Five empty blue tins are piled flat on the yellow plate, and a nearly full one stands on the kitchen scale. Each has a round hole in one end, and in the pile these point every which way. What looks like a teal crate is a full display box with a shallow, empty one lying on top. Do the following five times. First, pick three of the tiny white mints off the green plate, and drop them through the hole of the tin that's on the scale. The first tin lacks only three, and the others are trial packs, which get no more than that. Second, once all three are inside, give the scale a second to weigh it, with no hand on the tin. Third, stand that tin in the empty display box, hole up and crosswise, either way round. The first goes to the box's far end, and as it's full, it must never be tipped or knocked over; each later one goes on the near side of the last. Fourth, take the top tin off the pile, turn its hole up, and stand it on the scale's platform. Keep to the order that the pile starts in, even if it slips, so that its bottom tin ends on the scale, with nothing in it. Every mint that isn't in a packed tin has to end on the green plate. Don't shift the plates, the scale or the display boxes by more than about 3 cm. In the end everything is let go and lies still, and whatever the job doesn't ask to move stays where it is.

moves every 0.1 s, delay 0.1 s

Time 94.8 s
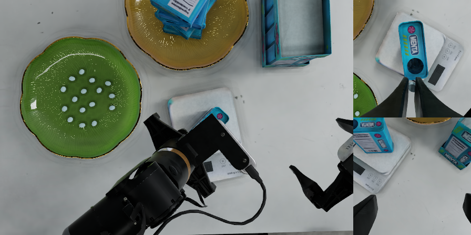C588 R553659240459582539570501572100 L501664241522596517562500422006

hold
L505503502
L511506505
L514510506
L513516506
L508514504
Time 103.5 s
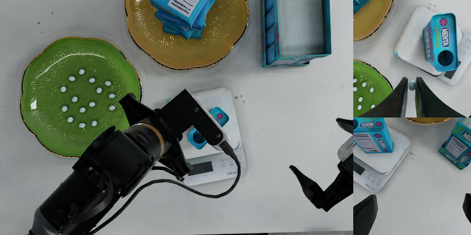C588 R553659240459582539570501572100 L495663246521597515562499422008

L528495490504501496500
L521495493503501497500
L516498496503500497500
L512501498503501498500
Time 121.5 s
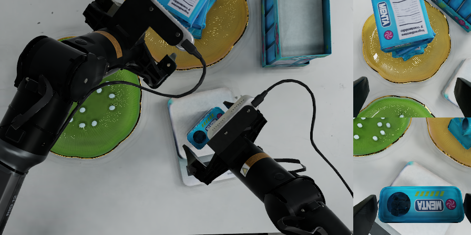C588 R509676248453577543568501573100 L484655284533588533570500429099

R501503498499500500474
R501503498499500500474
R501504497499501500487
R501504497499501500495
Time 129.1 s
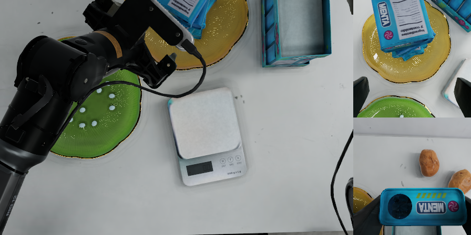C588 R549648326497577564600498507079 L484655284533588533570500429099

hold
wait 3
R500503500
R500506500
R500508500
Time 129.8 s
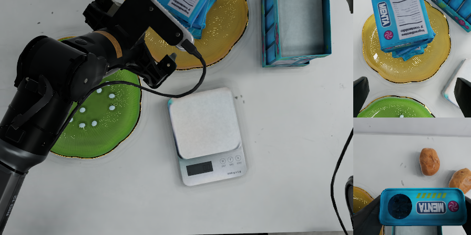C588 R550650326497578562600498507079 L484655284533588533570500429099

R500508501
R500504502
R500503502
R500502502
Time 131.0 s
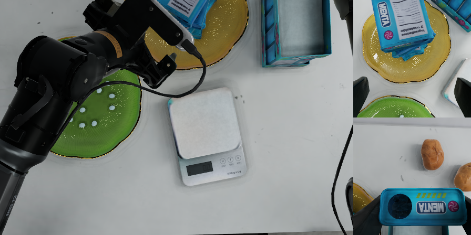C588 R549658325497579562600498507079 L484655284533588533570500429099

R501502502
R501502502
R501500501
hold
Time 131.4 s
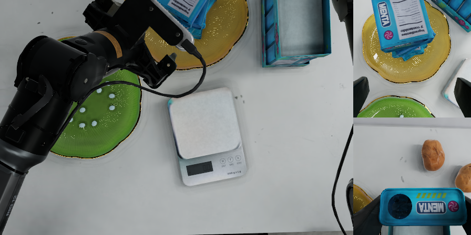C588 R549658326496578563600499507079 L484655284533588533570500429099

hold
hold
hold
hold
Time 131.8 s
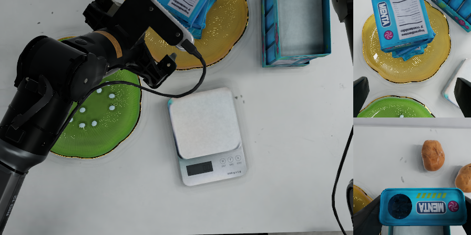C588 R549658326497578563600499507079 L484655284533588533570500429099

hold
hold
hold
hold
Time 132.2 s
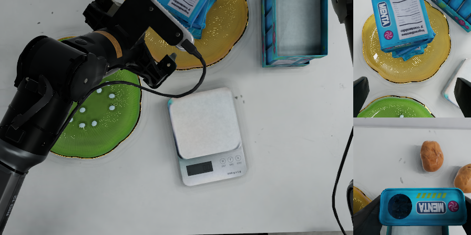C588 R550658326497577563600498506079 L484655284533588533570500429099

hold
R500500500500500500521
R500500500500500500521
R499501500500500500511
R499502500
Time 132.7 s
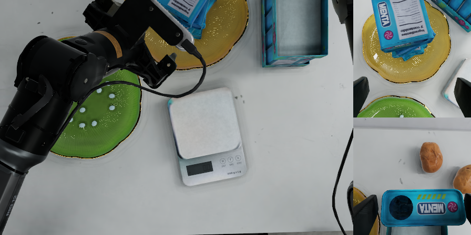C588 R550657326497577564600498506099 L484655284533588533570500429099

R499503499
R499503499
R499496493
R499488487
R500478480
R500472476
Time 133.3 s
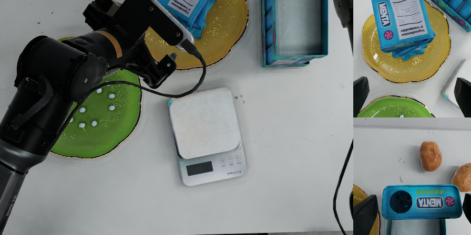C588 R550654323497576565600498506099 L484655284533588533570500429099

R500475467 L501498502502497498500
R500481461 L503496505505495496500
R500490466 L503497505505495496500
R500495465 L504494505506494495500
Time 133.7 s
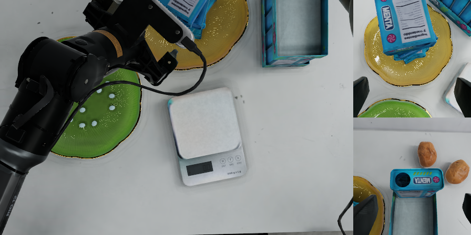C588 R551645313497576565600498506099 L484655286534586537573501431099

R501497462 L504492506507493494500
R501497462 L505492507508492493500
R500496471 L505493505507494494500
R499496477 L505493506507494494500
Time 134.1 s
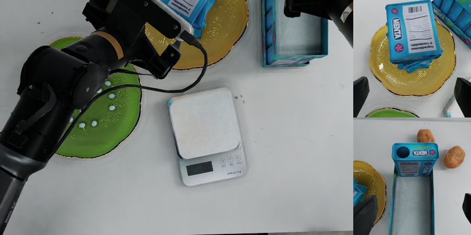C588 R552643301498577564600498506099 L485654289536581547578501437099

R499497481 L506493506507494494500
R499498483 L506494506507494494500
R499498485 L506494505507494495500
R499499489 L504494503505496496500
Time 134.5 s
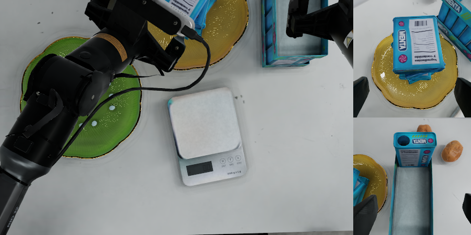C588 R552642295498577564600498506099 L487653292538575555582500443099

R499500494 L504496503504497497500
R499500498 L504497503504498497500
L505499504504497497500
L506501504503497498500
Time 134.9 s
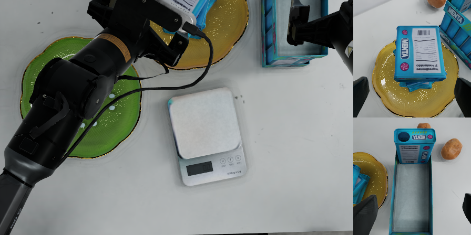C588 R553642293498577564600498506099 L488652294538571559584500446099

L506502504503498498500
L504504502
L503504500
L502504498
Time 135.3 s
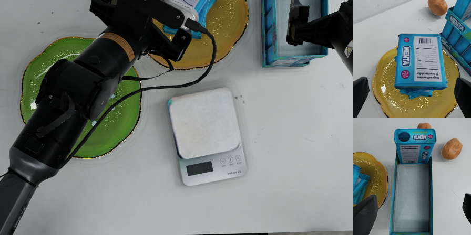C588 R552642293498577564600498506099 L489651296538568563585500448099

L502504497
L502504497
L502505497
L501504498
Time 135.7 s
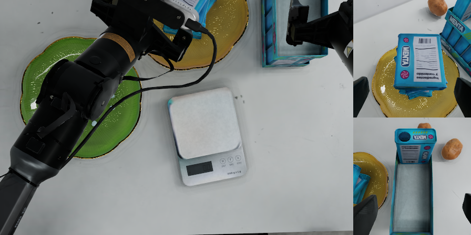C588 R552642293498577564600498506099 L489652296538568562585500448099

L500502499
hold
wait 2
L505508501
L510517502
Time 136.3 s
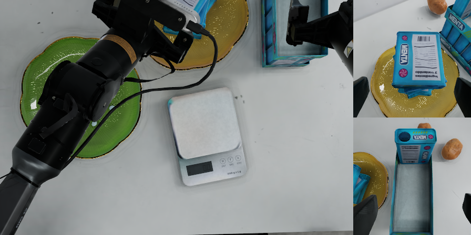C588 R552642293498577564600498506099 L490653296538568562585500448099

L514523506
L515525510
L512520512
L510513514
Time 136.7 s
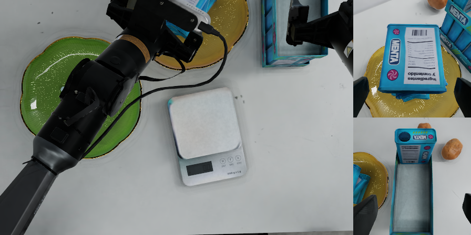C588 R552642293498577564600498506099 L494663297537570561585500448099

L508505512
L507501511
L505497508
L503495505
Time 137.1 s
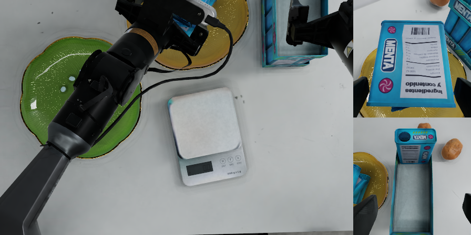C588 R552642293498577564600498506099 L496666300537570561585500448099

L502494503
L502494502
L502494502501500499474
L501494502501500499474
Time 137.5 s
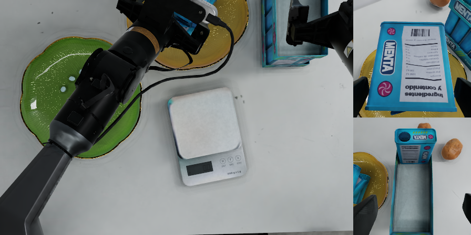C588 R552642293498577564600498506099 L496665301538569561585500448083

L501495502501500499487
L500497501500500500494
L500497501500500500493
L500498501500500500493
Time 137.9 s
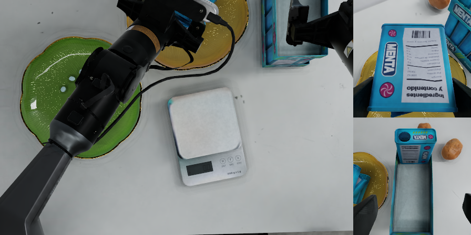C588 R552642293498577564600498506099 L496664301538569562585500448080

L499490499
L498481497
L492472483496498498490
L486464469493495495490
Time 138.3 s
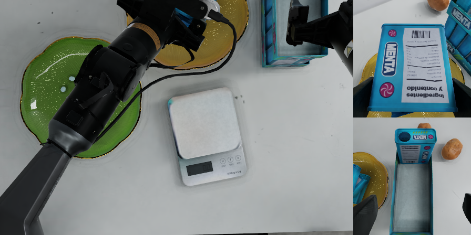C588 R552642293498577564600498506099 L495659299538570561586498449080

L486466463489491491504
L490475462485488488500
L495488464482487487490
L498496466480487487490
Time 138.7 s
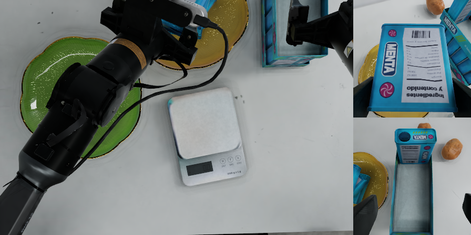C588 R552642293498577564600498506099 L493650290539572557590484459080

L500500469480486487504
L501501471480486488500
L502501473480486488490
L503502473480486489490
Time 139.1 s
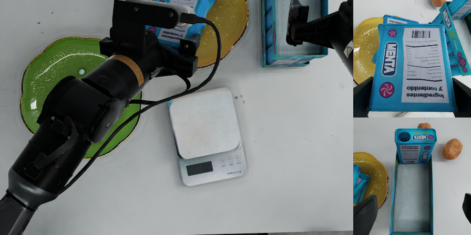C588 R552642293498577564600498506099 L493650281541577549591465479080

L504502474480486489504
L504503475480486489500
L505503476480486489490
L506503476480486489490
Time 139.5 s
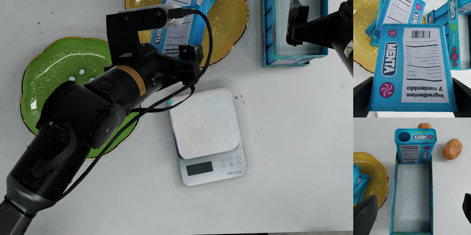C588 R552642293498577564600498506099 L495652274543581539588452503080

L506504476480486490504
L506504476480486491500
L506506477480485491490
L506507477479485491490
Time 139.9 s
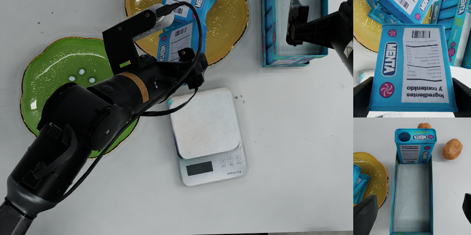C588 R552642293498577564600498506099 L498653268546583530579445528080

L506508477479485492504
L506509477479486493500
L507510477478486493490
L507512477478486493490
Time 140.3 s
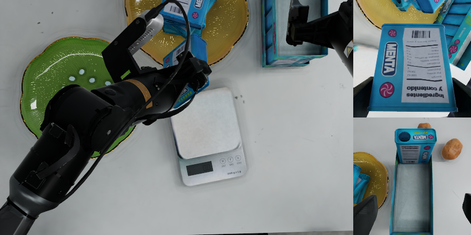C588 R552642293498577564600498506099 L500655262551583521564447555080

L507514477477486494504
L507516478477486495500
L508517478476487495490
L508518478476487496490
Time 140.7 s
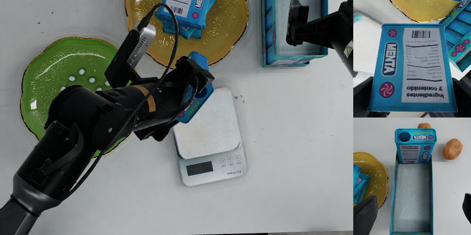C588 R552642293498577564600498506099 L503657258554583513551455573080

L508519478476487496504
L508519478476486497500
L507518479477487497490
L507517480478489498490
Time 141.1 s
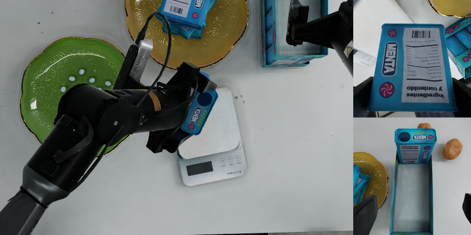C588 R552642293498577564600498506099 L506661253558582504536471589080

L505515482481491498504
L504514484485494499500
L503513486487495499490
L503512487488495499490
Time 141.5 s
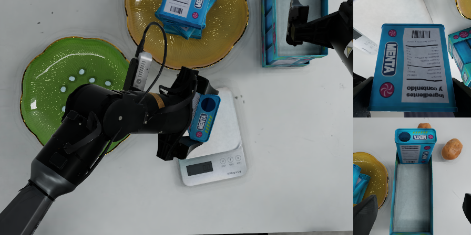C588 R552642293498577564600498506099 L508664250560580498527483595080

L503512487488495500504
L503511488488495500500
L502510489490497500490
L500508490493499500490
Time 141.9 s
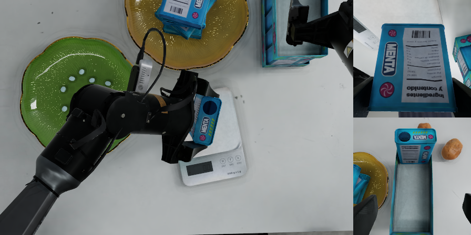C588 R552642293498577564600498506099 L509667248561579494521491597080

L499506492495500500504
L499505493496500500500
L499504494496500500490
L499504494496500501490
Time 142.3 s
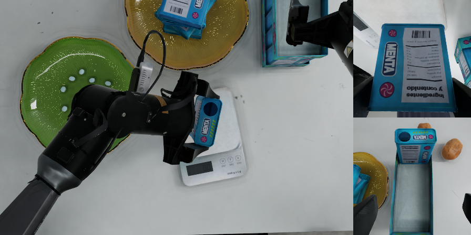C588 R552642293498577564600498506099 L510667248562578493520492598080

L499504495497500501504
L499503496
L499502497498500500490
L500501498
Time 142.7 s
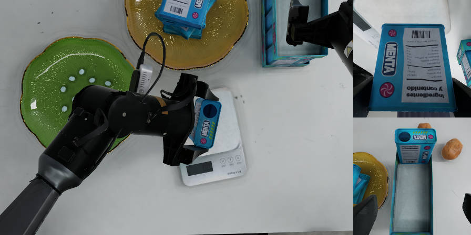C588 R552642293498577564600498506099 L509668247561578492520495598080

L500500499500500500504
hold
L500500500500500500490
L501502499
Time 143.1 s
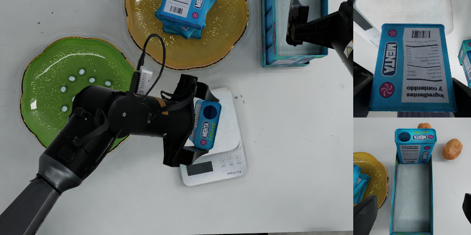C588 R552642293498577564600498506099 L509668247562578491520495598080

L503505498498499500504
L503505498
L504506498498498500490
L505507498498498499490
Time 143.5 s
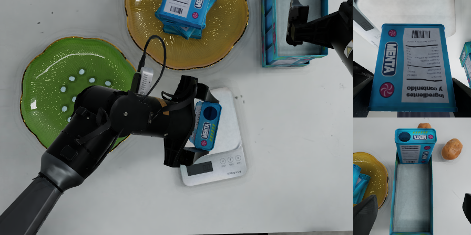C588 R552642293498577564600498506099 L510669246561578490520498598080

L505506499498498499504
L505506499
L505507500499497499490
L504506501
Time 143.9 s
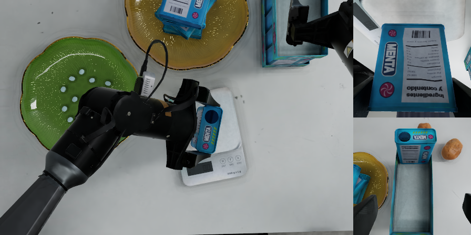C588 R552642293498577564600498506099 L511671244562578487519501598080

L504507502500498500504
L503507502
L503506503501499500490
L502507503
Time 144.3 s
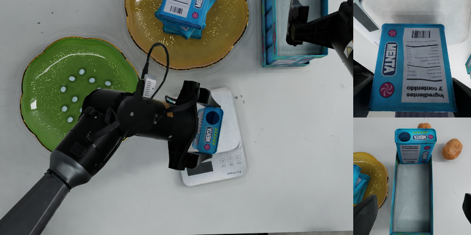C588 R552642293498577564600498506099 L511674244562578487517503598080

L502508503502499499504
L502507503
L502507503502500499490
L502507503
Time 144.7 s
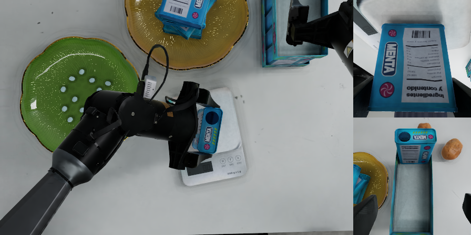C588 R552642293498577564600498506099 L511676244562577487517503598080

L502506503502500499504
L502506503
L501508503502499500490
L501508503
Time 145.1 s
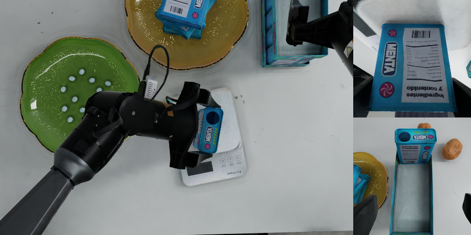C588 R552642293498577564600498506099 L512677244563577488517502598080

L500511503501499501504
L500514502
L499513502501500501490
L500500500500500500490
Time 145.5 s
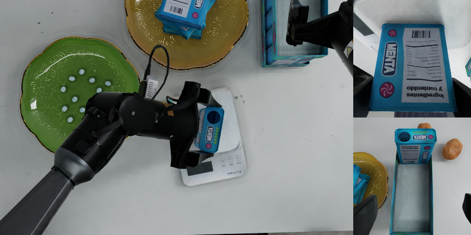C588 R552642293498577564600498506099 L512677244564576488517501599080

L500500500500500500504
hold
L500502502501500500490
L500502502500500500520
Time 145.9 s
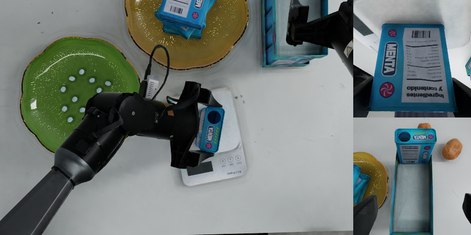C588 R552642293498577564600498506099 L512677244564576488517501598080

L500502501500499500520
L500501501500499500512
hold
hold
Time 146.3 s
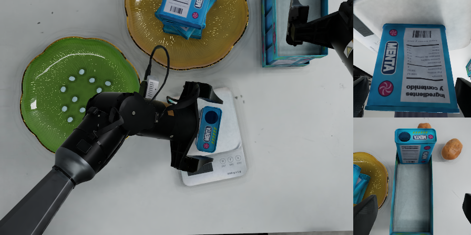C588 R552642293498577564600498506099 L512677244564576488517501599099

hold
L493492502
L487484503
L480472504
L474462504
L475462503
L479464503
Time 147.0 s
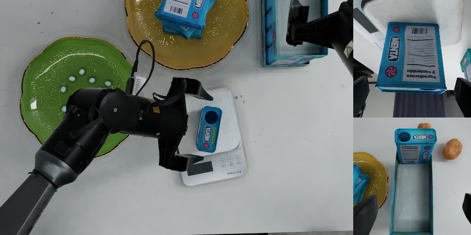C588 R552642293498577564600498506099 L505669246564576488516502599099

L488476501
L493485500
L497492499
L498493500
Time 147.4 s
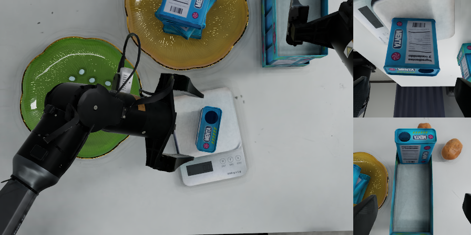C588 R552642293498577564600498506099 L503664246564576488516502599099

L498493500
L498493500
L498494500
L499496500
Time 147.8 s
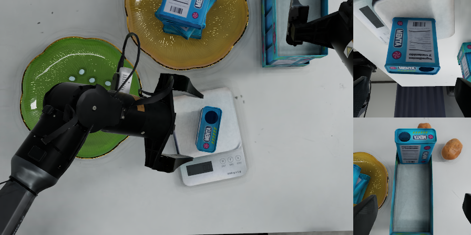C588 R552642293498577564600498506099 L503663246564576488517501599099

hold
hold
hold
hold
R500503495500497500500 L493506503504503503460
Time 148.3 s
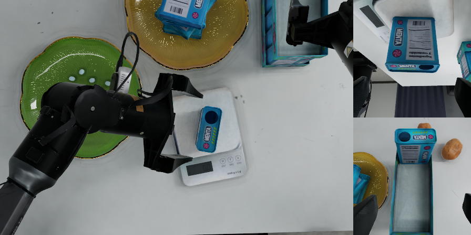C588 R552642293498577564600498506099 L502663246564576488517501599099

R500506489499494500500 L486512506507505505460
R498510481500489501500 L476519509511510509460
R498511476500486501500 L468525511514513511460
R499512473500484501500 L463528510515515513468
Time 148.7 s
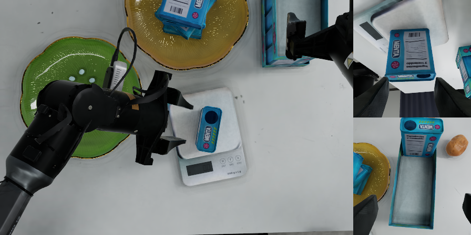C588 R552646286490578562598498519099 L494668248555583491528492596029

R499512472501483501500 L461530510515516513485
R500507482501488501500 L474520507510511509500
R499507482501488501500 L474519508510511509500
R499509478501486501500 L470520509511513510500
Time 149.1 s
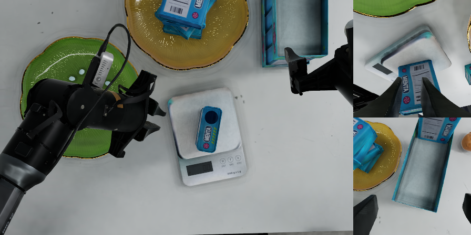C588 R552650278480578559594499534099 L484674250544590493543486589020

R500512473501483501500 L464523509512517512500
R499513471501482502500 L461524509512518513500
R498514470501482502500 L461523509511519513500
R496515467500482502500 L460522508510520513500
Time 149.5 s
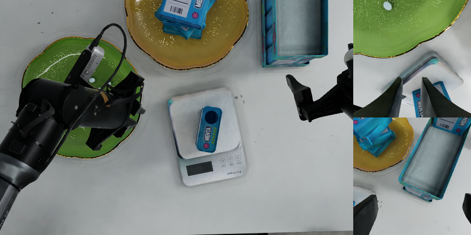C588 R552654270469577555587499550099 L473680252531595495560485579020

R496515467499481502500 L461520508510521513500
R496515466499481502500 L461519507509521513500
R496514466499480502500 L461518506508522513500
R495513468499481502500 L463517505507521513500
